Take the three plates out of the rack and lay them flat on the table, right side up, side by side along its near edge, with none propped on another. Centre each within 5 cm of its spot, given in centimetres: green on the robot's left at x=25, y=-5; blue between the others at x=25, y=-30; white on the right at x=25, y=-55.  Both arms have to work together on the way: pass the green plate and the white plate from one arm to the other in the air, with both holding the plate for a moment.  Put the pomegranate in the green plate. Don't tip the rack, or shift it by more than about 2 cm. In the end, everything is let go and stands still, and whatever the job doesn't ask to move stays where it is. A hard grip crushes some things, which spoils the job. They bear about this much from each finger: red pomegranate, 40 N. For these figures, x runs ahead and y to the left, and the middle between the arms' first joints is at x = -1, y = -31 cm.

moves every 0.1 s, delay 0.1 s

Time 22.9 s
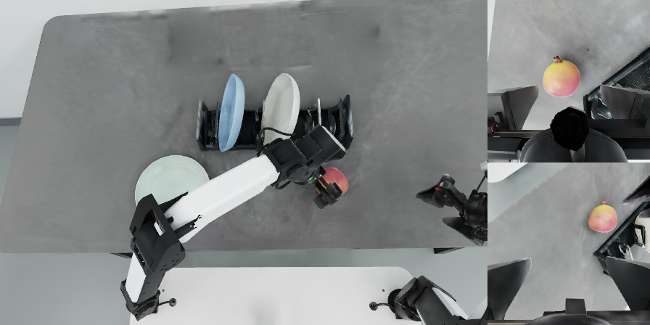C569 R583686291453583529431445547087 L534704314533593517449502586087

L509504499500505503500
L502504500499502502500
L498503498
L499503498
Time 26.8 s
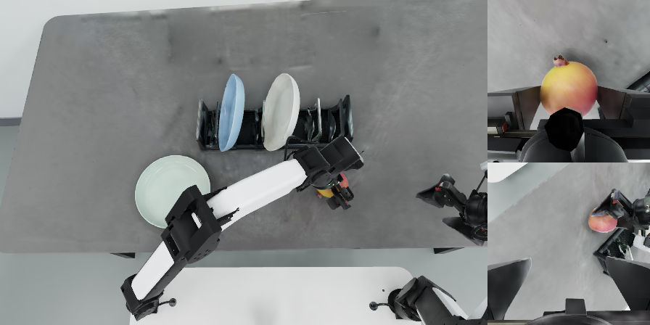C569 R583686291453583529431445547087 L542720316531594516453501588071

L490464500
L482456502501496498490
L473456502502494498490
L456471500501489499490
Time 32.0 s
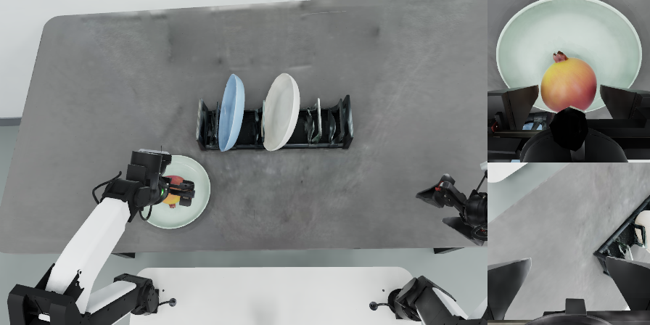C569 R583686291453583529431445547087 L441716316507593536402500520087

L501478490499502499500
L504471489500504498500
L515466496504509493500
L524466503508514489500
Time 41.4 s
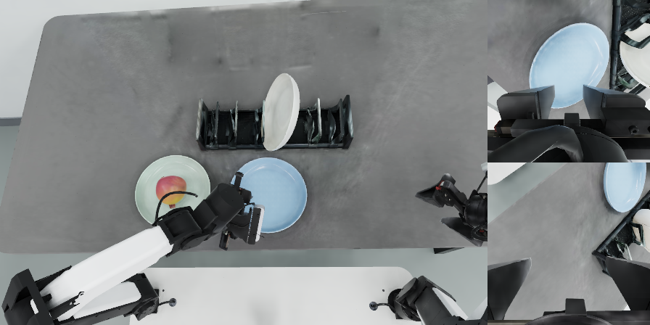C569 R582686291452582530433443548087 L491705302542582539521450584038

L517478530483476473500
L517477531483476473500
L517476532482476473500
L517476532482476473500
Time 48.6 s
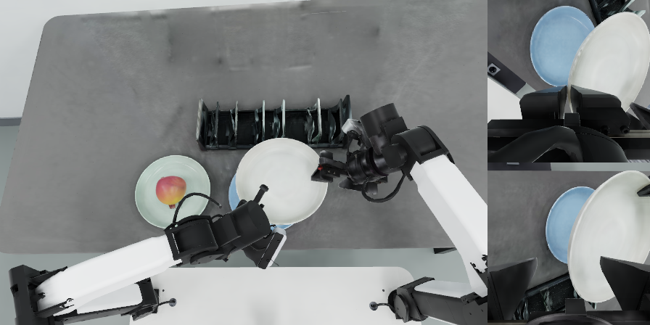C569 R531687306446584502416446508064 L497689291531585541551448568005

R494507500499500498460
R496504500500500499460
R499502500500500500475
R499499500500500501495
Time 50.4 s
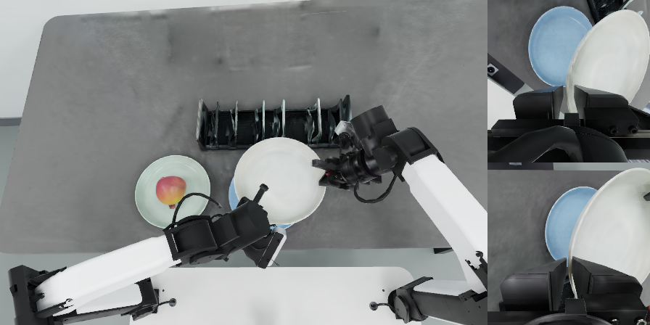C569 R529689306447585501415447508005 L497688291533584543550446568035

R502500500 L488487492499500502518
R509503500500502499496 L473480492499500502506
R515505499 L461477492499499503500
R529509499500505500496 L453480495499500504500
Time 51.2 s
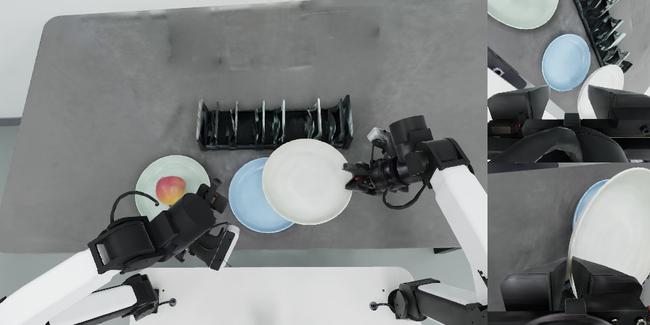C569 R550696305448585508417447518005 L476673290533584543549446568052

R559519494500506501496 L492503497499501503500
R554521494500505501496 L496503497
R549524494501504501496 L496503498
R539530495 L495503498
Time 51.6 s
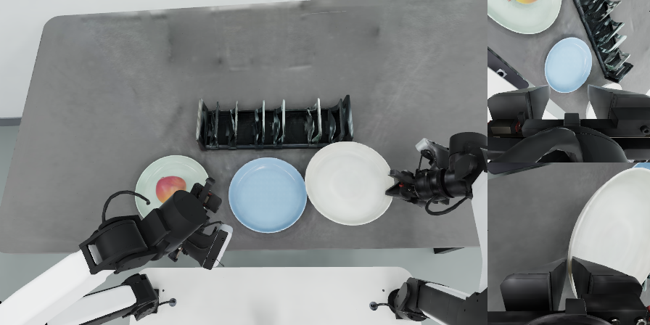C569 R572705303448585513420447527005 L475673290533584543549446568052

R532534497501501501496 L495503498
R522536499 L496503498
R516535500 L496503498
R509527500 L496504498
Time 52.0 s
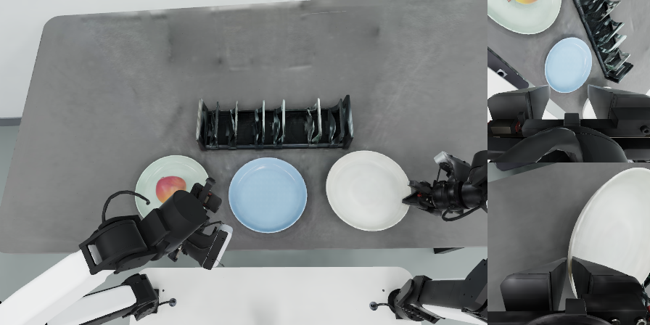C569 R581717302448584515421446527005 L475673290533584543550446568052

R506520500 L496504498
R503512500 L496503498
R501507499 L496504498
R500503498 L495504498
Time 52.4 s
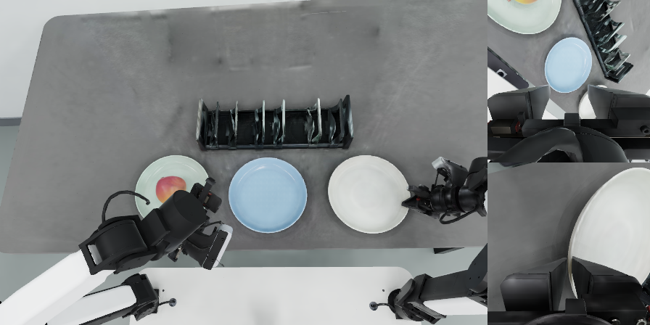C569 R583724303448584516420446526005 L475673290533584543550446568052

R500501497 L496504498
R500500497 L496504498
R499500497 L496504498
R499500497 L496504498
R499500497 L495504498
R499500497 L495503498
R499500497 L496504498
R499500497 L496504498
R500500497 L496504498
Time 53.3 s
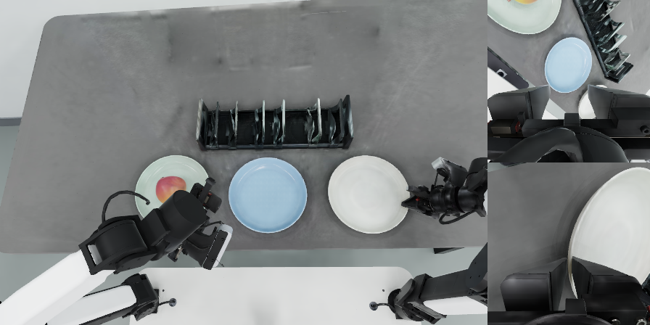C569 R583725303448584516420445526005 L475673290533584543550446568052

L496504498
L496504498
L496504498
L495504498
L496503498
L497501499
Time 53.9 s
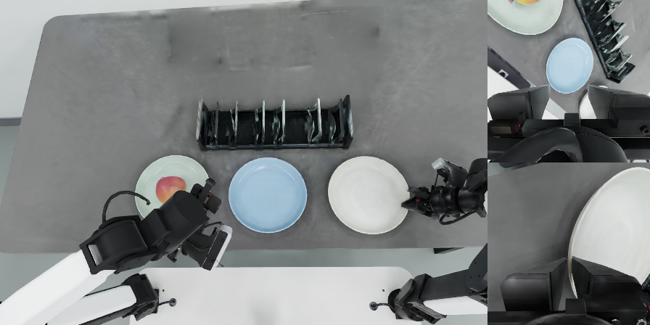C569 R583725302447584515420445526005 L475674289532585542550447568052

L498501500
L498501500
hold
hold
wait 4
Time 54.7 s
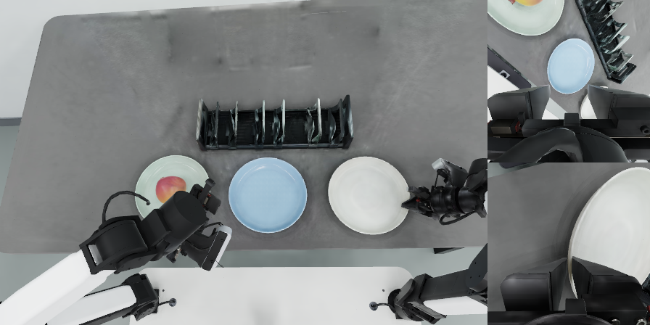C569 R583725302448584515420446527005 L474674289532585542551447568052

hold
R499499501500500500540
R499499501500500500540
R499496501500500500529
R499493501500500500509
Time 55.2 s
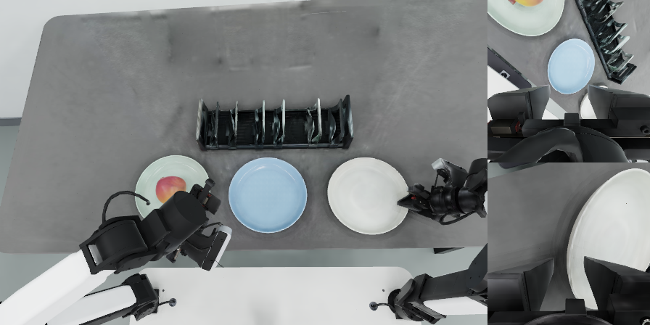C569 R583724302447583515421445526043 L474674289532585542551447568052

R503486500
R506480500
R509469498
R511460496
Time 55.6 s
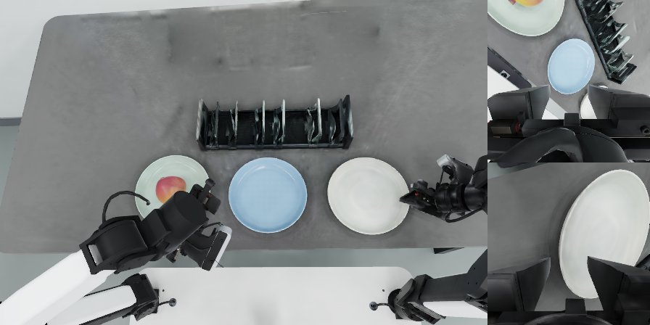C569 R584718302447583516421445527043 L474674289531585542551447568052

R510458495
R508461494
R506472494
R504480496
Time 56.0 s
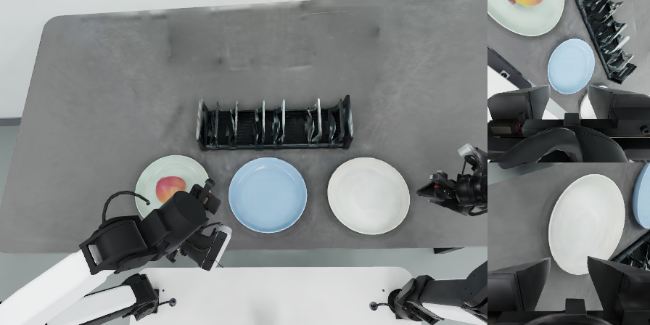C569 R588702302447583516421445527043 L474674289532585542551447568052

R502491497
R502497499
R502500499
R502500500
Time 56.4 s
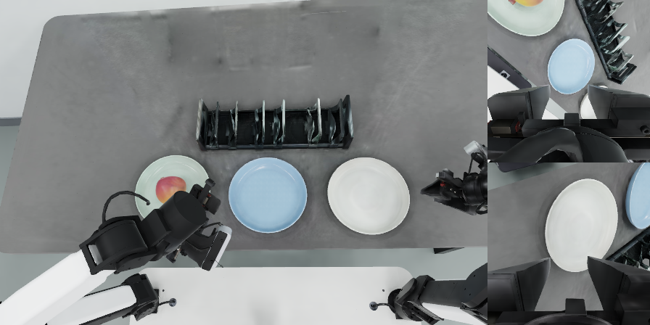C569 R588699301446583515421444527043 L474674289532585542551447568052

R502500500
R502500500
R502500500
R502500500
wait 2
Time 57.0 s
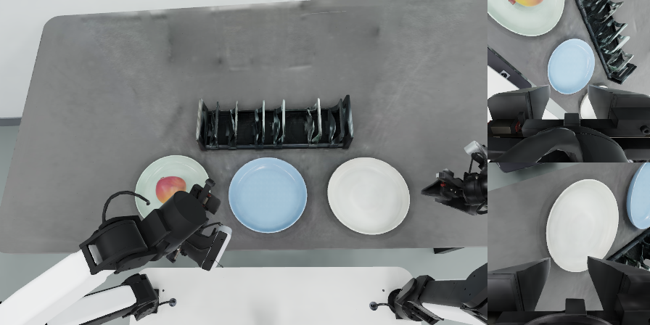C569 R588699301447583515421445527043 L474674289532585542551447568052

hold
hold
hold
hold
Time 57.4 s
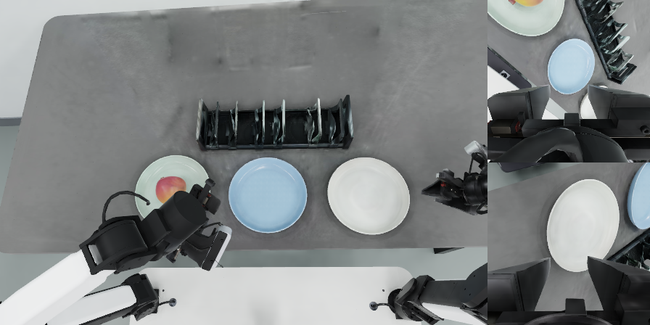C569 R589699301447584515421445527043 L474674289531585542551447568052

hold
hold
hold
hold
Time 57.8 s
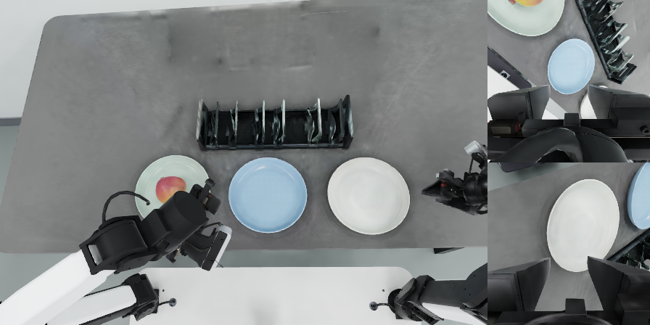C569 R589699301447584515421445527043 L474674289531585542551447568052

hold
hold
hold
hold
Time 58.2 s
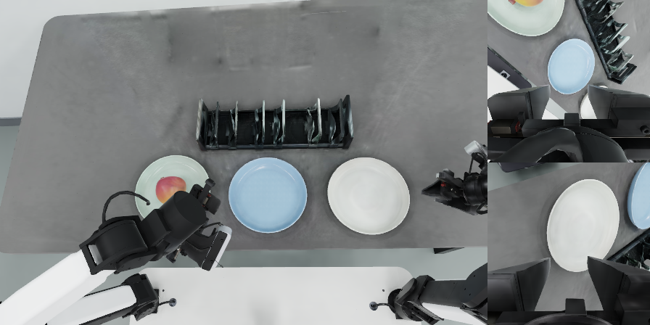C569 R589699301447584515421445527043 L474674289531585542551447568052

done
